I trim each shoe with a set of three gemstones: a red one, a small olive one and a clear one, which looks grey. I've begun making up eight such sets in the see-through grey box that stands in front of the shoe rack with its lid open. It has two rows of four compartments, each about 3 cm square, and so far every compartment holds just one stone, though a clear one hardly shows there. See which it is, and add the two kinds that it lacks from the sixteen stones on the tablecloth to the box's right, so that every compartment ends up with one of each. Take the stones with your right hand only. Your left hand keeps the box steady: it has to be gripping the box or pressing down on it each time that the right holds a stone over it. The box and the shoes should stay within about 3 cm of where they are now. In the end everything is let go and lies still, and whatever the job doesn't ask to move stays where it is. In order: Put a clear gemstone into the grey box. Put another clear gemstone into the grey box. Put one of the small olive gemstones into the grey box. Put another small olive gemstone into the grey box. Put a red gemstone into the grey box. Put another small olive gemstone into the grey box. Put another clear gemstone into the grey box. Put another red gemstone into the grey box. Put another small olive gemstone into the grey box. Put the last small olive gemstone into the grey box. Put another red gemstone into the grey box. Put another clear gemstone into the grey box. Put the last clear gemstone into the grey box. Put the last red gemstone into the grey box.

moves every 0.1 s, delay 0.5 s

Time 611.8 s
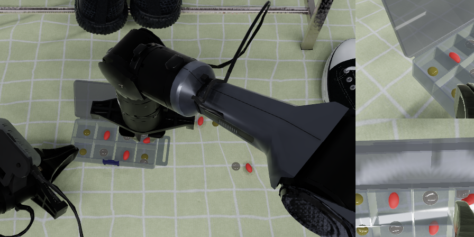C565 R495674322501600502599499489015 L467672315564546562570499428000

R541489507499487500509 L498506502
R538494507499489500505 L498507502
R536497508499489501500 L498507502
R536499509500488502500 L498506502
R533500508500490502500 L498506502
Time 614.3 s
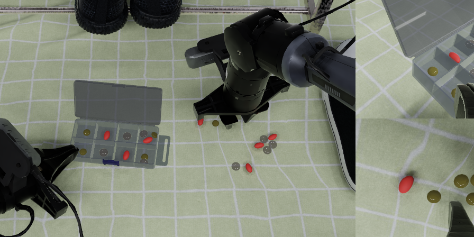C565 R530677331502600498594499534024 L467672315564546562570499428000

R501502500 L498506502
R501502500 L498507502
R501502500 L498507502
L498506502
L498506502
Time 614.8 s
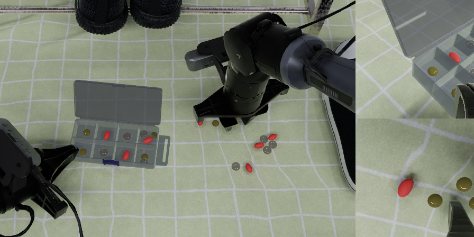C565 R530679331502600498594499534024 L467672315564546562570499428000

L498507502
R500501500500500500476 L498507502
R500501500500500500476 L498506502
R501501499500500499490 L498506502
R501501499500500499491 L498507502
R501501499500500499491 L498507502
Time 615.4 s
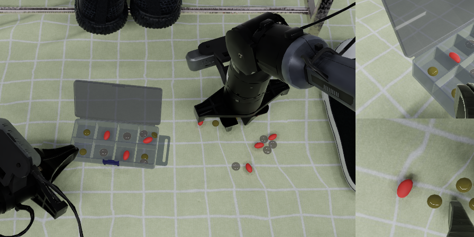C565 R530679331501600497594500534024 L467672315564546562570499428000

R501501499500500499491 L498506502
R501489499 L498506502
R501478499 L498507502
R493473493500504500491 L498507502
R484469489502509501491 L498507502
R470470488503511502491 L498506502
R461474488503511503491 L498506502
R465478491503509503491 L498507502
R463481493503509503491 L498507502
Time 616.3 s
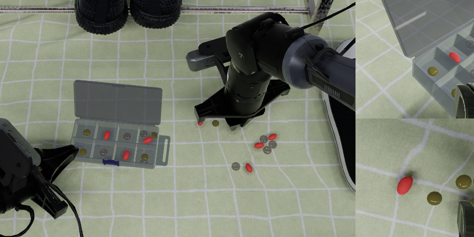C565 R531677330502600496595499532009 L467672315564546562570499428000

R459483493503510503491 L498506502
R463485495502509502491 L498506502
R461489495502509502491 L498507502
R459492495501510502491 L498507502
R463492496501509502491 L498506502
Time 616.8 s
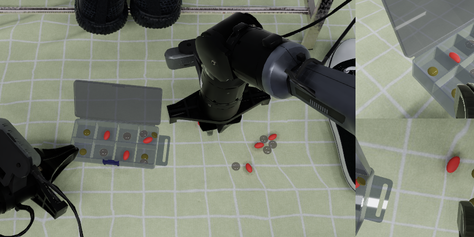C565 R518670324500600499598500520009 L467672315564546562570499428000

R464494497501509502491 L498506502
R466495498501508501491 L498507502
R468495499501508501491 L498506502
R474494500501506501491 L498506502
R479495501501507501491 L498507502
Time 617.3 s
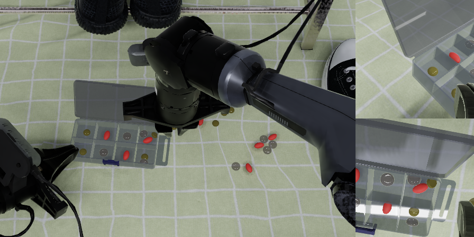C565 R502669322497600501600503507009 L467672315564546562570499428000

R483496503501508501491 L498507502
R485496503501508501491 L498506502
R489495503500506500491 L498506502
R493497502500503500491 L498507502
R496498501 L498506502
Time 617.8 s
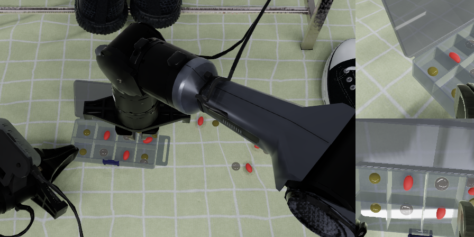C565 R490670322497600502600504497009 L467672315564546562570499428000

R497500500 L498506502
R497501500 L498507502
R497500500 L498507502
R497499500 L498506502
R497497500 L498506502
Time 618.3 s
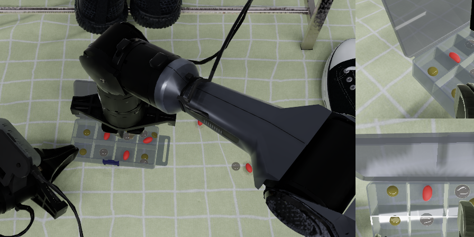C565 R487672323497600501599503490009 L467672315564546562570499428000

R497496500 L498507502
R497496500 L498507502
R498496500 L498506502
R498496501 L498507502
R499496501 L498507502
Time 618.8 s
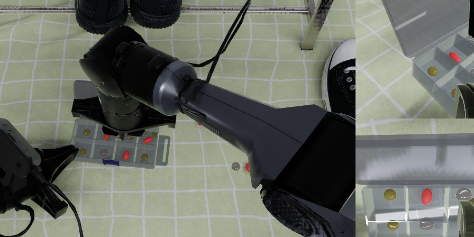C565 R487673323498600501599502490009 L467672315564546562570499428000

R499497501 L498506502
R499497501 L498506502
R499497501 L498507502
R499497501 L498506502
R499498500 L498506502
R500498500 L498507502
L498507502
R500502500 L498506502
R500506500 L498506502
